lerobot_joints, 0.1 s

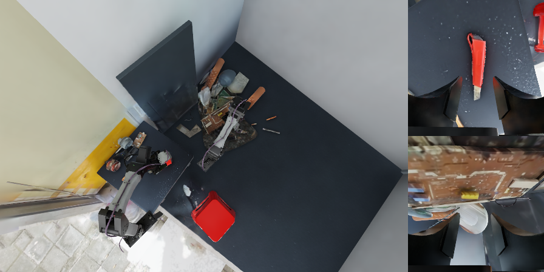R joints -76 154 74 -7 -23 109, 186 -655 148, 39 5 -92, 6 99 8, 56. L joints -55 106 78 -42 22 45, 191 -35 433, -13 -46 -88, -97 25 1, 55. Camera -83 -146 1524, 19 -19 -96, -70 -71 0
{"right_j1.pos": -75.9, "right_j2.pos": 153.7, "right_j3.pos": 73.5, "right_j4.pos": -7.1, "right_j5.pos": -22.9, "right_j6.pos": 109.0, "right_grip.pos": 64, "left_j1.pos": -55.1, "left_j2.pos": 106.3, "left_j3.pos": 77.7, "left_j4.pos": -42.2, "left_j5.pos": 22.1, "left_j6.pos": 45.4, "left_grip.pos": 64}

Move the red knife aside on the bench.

{"right_j1.pos": -75.9, "right_j2.pos": 153.7, "right_j3.pos": 73.5, "right_j4.pos": -7.1, "right_j5.pos": -22.9, "right_j6.pos": 109.0, "right_grip.pos": 65, "left_j1.pos": -55.2, "left_j2.pos": 106.7, "left_j3.pos": 77.4, "left_j4.pos": -41.7, "left_j5.pos": 22.1, "left_j6.pos": 45.5, "left_grip.pos": 64}
